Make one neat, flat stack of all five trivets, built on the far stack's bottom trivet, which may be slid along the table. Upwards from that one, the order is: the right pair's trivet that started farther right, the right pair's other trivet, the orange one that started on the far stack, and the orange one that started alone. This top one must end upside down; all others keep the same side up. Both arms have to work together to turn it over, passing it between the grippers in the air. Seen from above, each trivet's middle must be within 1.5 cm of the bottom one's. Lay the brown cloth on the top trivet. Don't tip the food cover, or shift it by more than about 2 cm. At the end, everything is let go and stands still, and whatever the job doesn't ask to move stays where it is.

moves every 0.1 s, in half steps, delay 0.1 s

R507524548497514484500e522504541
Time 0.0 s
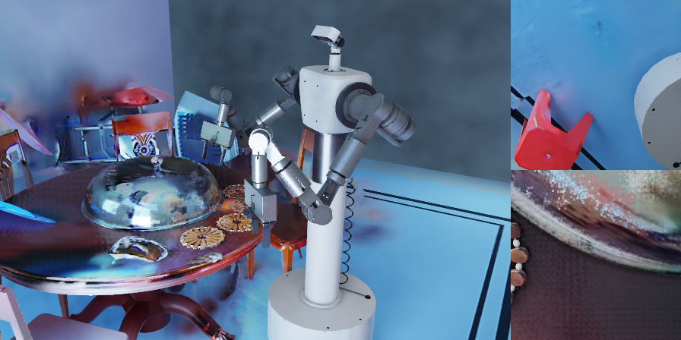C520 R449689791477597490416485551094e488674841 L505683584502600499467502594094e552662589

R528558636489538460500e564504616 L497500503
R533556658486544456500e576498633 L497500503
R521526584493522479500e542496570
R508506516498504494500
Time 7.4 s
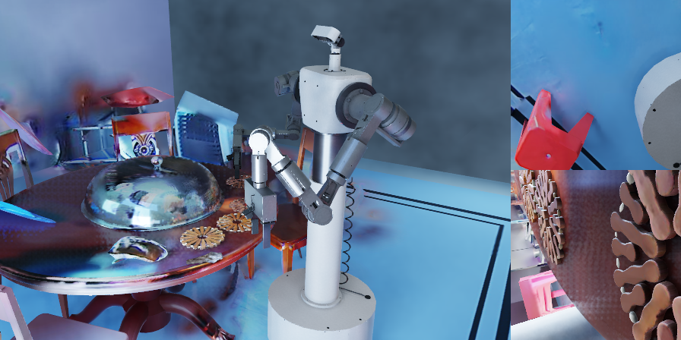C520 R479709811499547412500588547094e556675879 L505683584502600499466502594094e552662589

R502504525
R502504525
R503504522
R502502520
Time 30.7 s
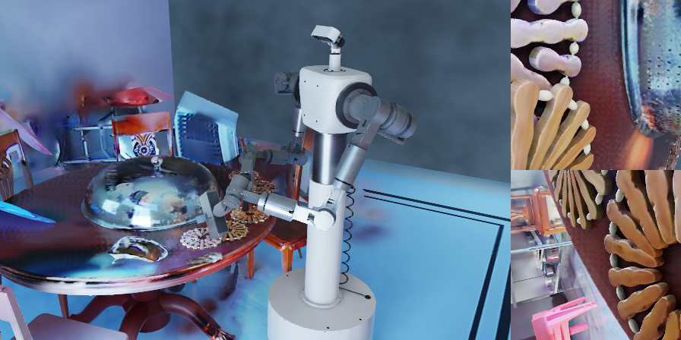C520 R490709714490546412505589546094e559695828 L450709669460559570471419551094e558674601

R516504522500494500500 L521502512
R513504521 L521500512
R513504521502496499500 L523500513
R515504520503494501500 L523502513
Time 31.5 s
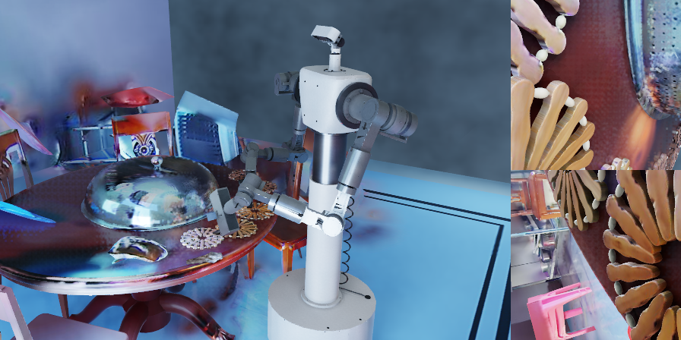C520 R496709722496546411502589546094e561694835 L459709674460559570471419551094e565679602

R513504521500496500500 L521502514
R515506520 L523500513
R516506522502496499500 L523500511
R516506522502494499500 L508492504
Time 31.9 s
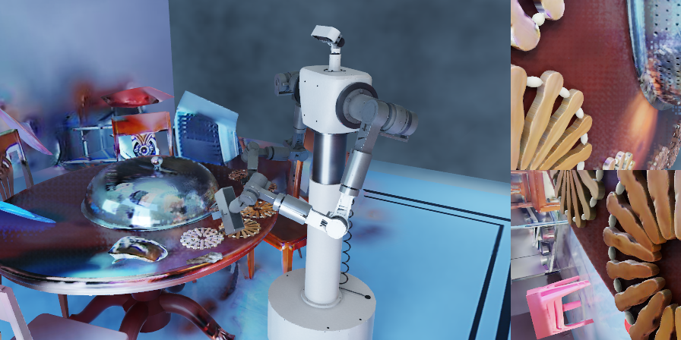C520 R499709726498546411500589546093e562693840 L464709677460559570471419551094e568681603

R513504521 L494482496
R513504521502496499500 L487484487499498503500
R516504522503494501500 L485492482
R515504520 L486498477
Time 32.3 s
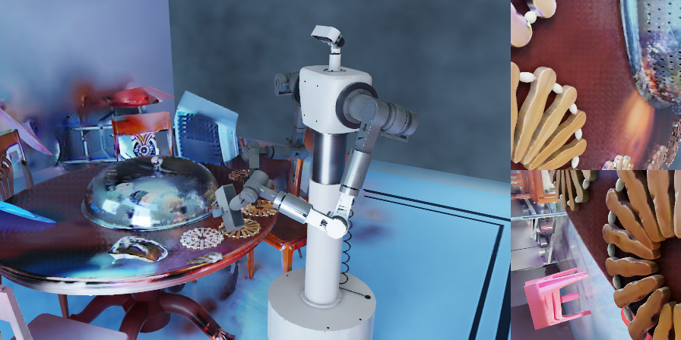C520 R502709730501546411498589546093e562692844 L463707675460559570471420552094e568680602

R513504521500496500500 L486498475500498500500
R514506523502494499500 L486498475
R513504521 L486498477500496500500
R513504521502496499500e512494511 L484498476
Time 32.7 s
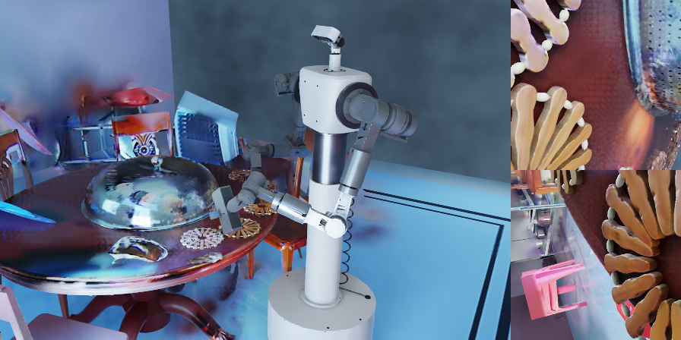C520 R504709734504546411497589546093e563690848 L460707670458559569470420551094e567679599

R515504520500496500500 L486500475
R515504520500496500500 L486498475500498500500
R516506522502496499500 L486498475
R514506523502494499500 L484498476500498500500
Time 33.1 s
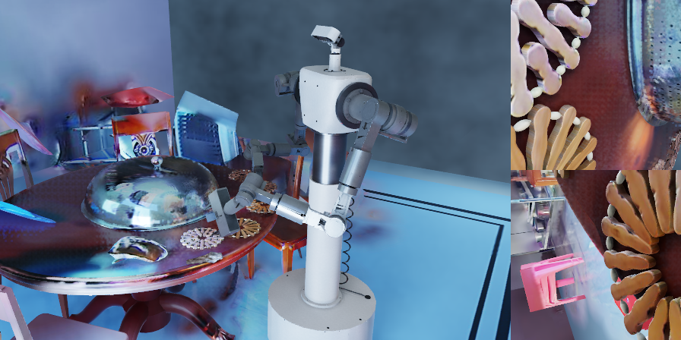C520 R507709738506546411496589546093e565689850 L457707665458560568469420551094e566677598

R513504521 L484498476
R513504521502496499500 L486498477501498502500
R516506522503496501500 L486498477501496502500
R516504522501496502500 L486500475
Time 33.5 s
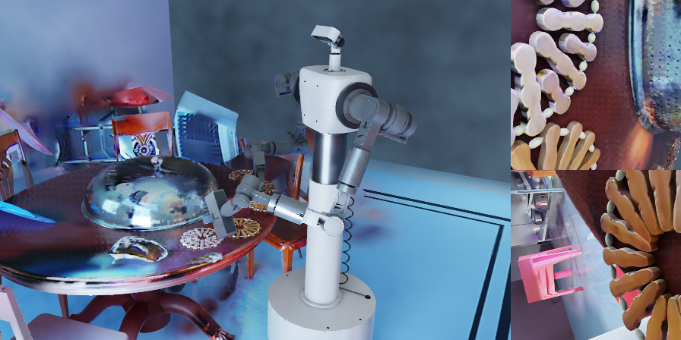C520 R510709742509546412494589546093e566688854 L454706660456559568468419550094e564676596

R515504520500494500500 L486498475
R513504521 L486498477500498500500
R513504521502496499500 L486498477
R509506514 L491498486
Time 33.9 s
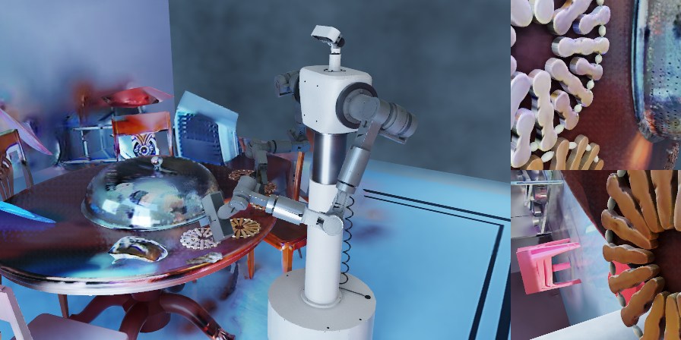C520 R513709746512546412493589545093e567686858 L451706655455559567467419549094e563674594

R504498505 L492498488500498500500
R501488502 L491500486
R501488502502498499500 L491500484
R501482504500490500500 L492490488500498500500
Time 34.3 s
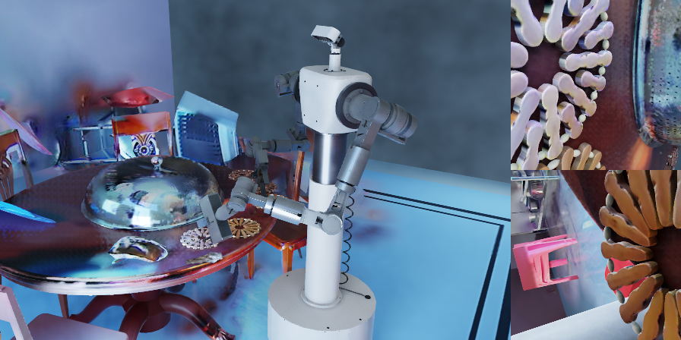C520 R514708748514547413493588547094e565686859 L449706652455559567467420549094e562673593

R501476504500484500500 L493482492
R501476504500482500500 L497476497
R501476504501482502500 L499474498
R499484503500490500500 L500484500
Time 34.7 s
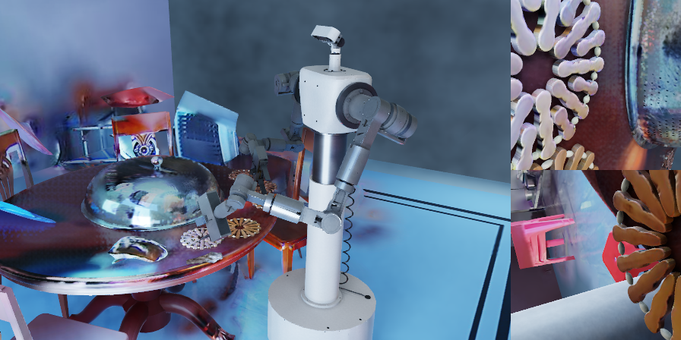C520 R515704748523548415487588546094e557687859 L448703651454559566466420549094e561672592

R498492501498494501500 L500496500
R502494499 L500500500
R500494500500496500500
R501496502
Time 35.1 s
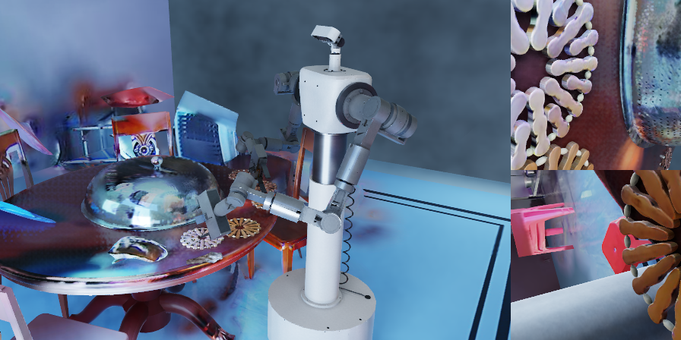C520 R515702749527547416485588545094e553687859 L448701651454559566466420549094e561671592

R500496500500496500500
R500496500
R498494501500496500500
R501494502
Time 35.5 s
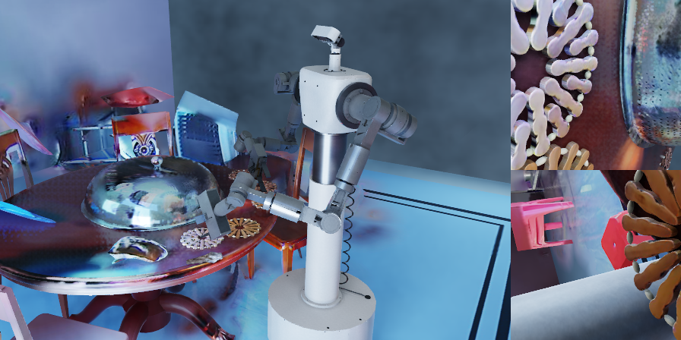C520 R515701749529547417484588544094e550688859 L448701651454559566466420549094e561671592

R500494500500496500500
hold
hold
hold
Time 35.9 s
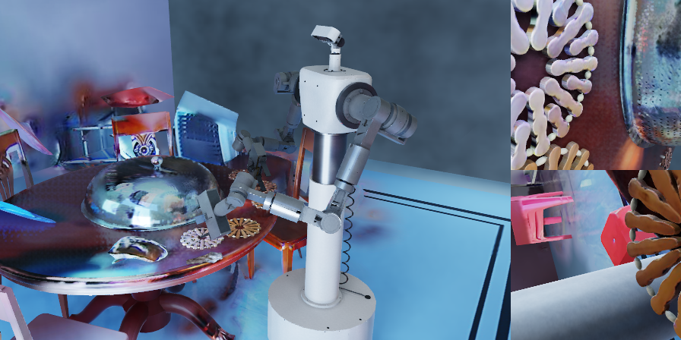C520 R515700749531547418483588544094e548688858 L448701651454559566466420549094e561671592

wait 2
R497504492500502500500e503502495
R481512468502510499500e504510475
R462522437504520499500e506520448
R446528413506528500500e509526425
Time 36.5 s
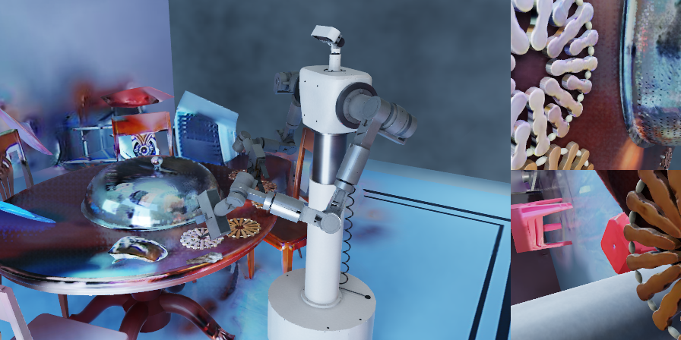C520 R511703742525549416487587547094e549690852 L448701651454559566466420549094e561671592

R435528393504534499500e509526406
R429520376502536499500e511524393
R428508372502538499500e510520383
R430494371499538503500e511512380
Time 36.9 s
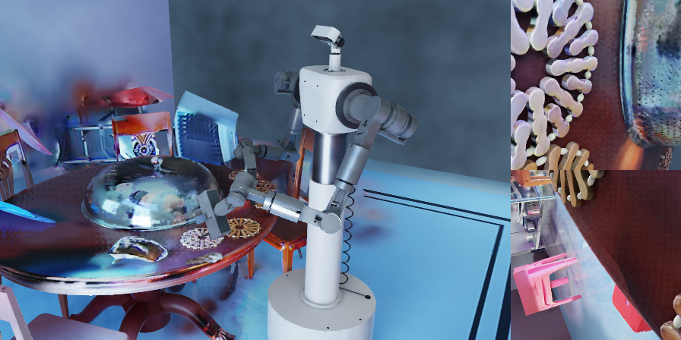C520 R497708721505551414500586551094e550694835 L448701651454559566466420549094e561671592

R436482378497534503500e513506386
R445470390495530504500e511498393
R454466412496524506500e509494413
R469468432495518504500e508494434
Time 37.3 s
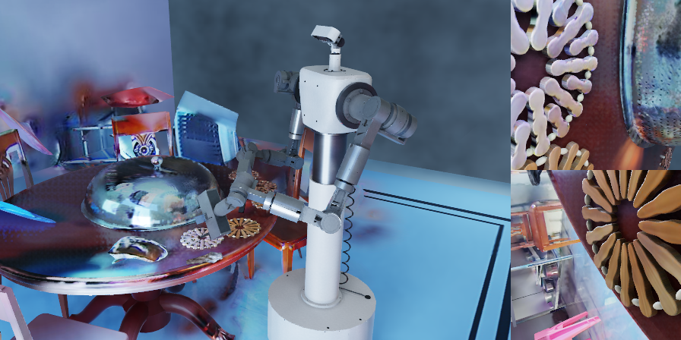C520 R483703695481549415511587547094e553696812 L448701651454559566466420549094e561671592

R482478459497510503500e506494460
R495492485e501498485
hold
hold
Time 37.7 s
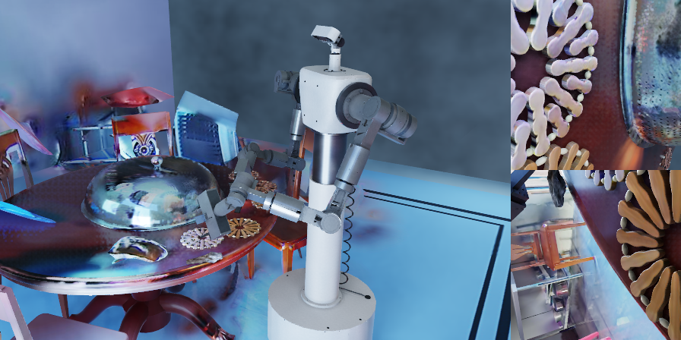C520 R481700690477547415512588545094e554695805 L448701651454559566466420549094e561671592

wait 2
R496508493
R493514485
R492516484
R494516483
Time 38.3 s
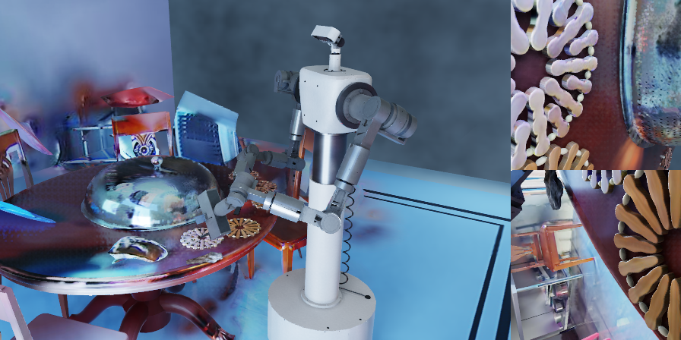C520 R480702688477547415512588546094e553695804 L448701651454559566466420549094e561671592

R494516483
R494516483
R492516482
R492516484
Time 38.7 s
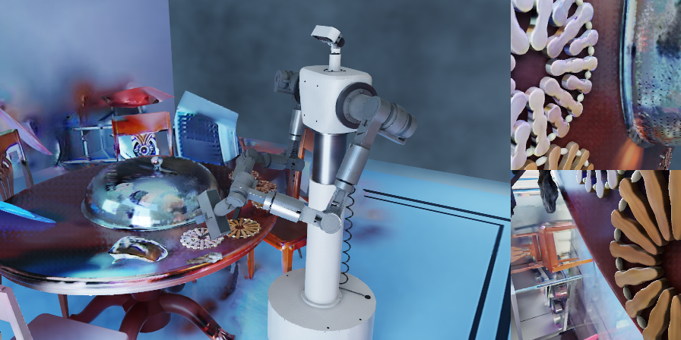C520 R478706684476547415512588546094e552695802 L448701651454559566466420549094e561671592

R494516483e484502501
R494516483e482502502
R499510492
R505506503
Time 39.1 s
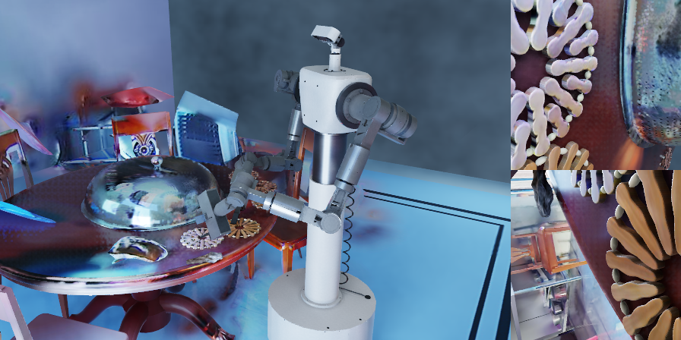C520 R477709681476547415512588545094e550695802 L448701651454559566466420549094e561671592

R508506506
R511508507
R511508507
R509508508
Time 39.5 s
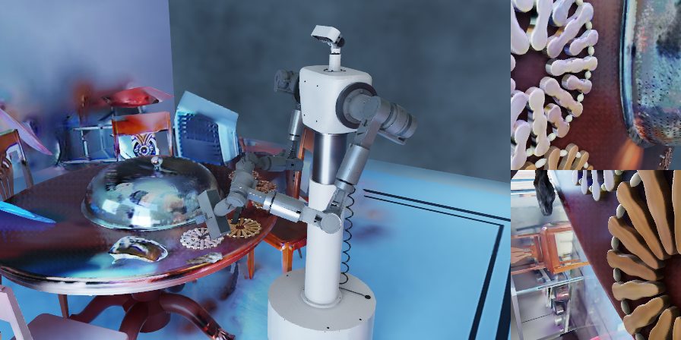C520 R478709682476546414512589544094e551695803 L448701651454559566466420549094e561671592

R511506509502498499500
R518506511502494499500
R519506513500492500500e493504523
R519504513500492500500
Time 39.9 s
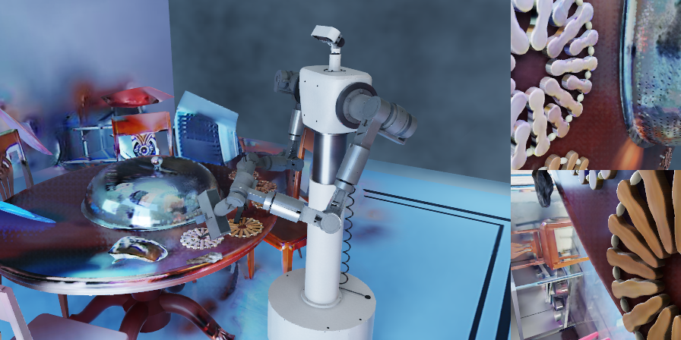C520 R481709683478546414511589544094e552695805 L448701651454559566466420549094e561671592

R519506513502494499500
R519506513502494499500
R519504513502492499500
R519504513502492499500
